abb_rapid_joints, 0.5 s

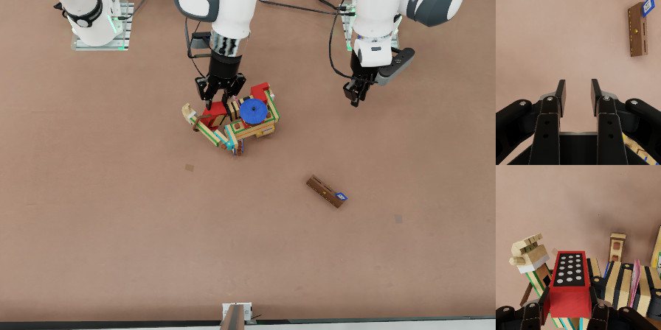R joints 72 17 -18 -108 -25 124 -134, 426 -54 221, 36 -22 -91, -33 88 -34, 45. L joints -37 -20 10 -151 28 140 -92, 416 348 229, 30 13 -95, 66 -74 11, 30. Camera 885 16 1050, -32 2 -95, 1 100 2
T_ROB_R: MoveAbsJ [72.4,17.2,-17.5,-107.6,-25.4,124.0,-133.6], vmax, fine, tool0;
T_ROB_R: g_MoveTo 44.7;
T_ROB_L: MoveAbsJ [-37.3,-19.9,9.6,-151.2,28.3,140.0,-92.4], vmax, fine, tool0;
T_ROB_L: g_MoveTo 30.2;

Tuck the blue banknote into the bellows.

T_ROB_R: g_MoveTo 3.8;
T_ROB_L: MoveAbsJ [-37.7,0.1,19.2,-130.8,4.3,136.4,-66.8], vmax, fine, tool0;
T_ROB_L: g_MoveTo 30.1;
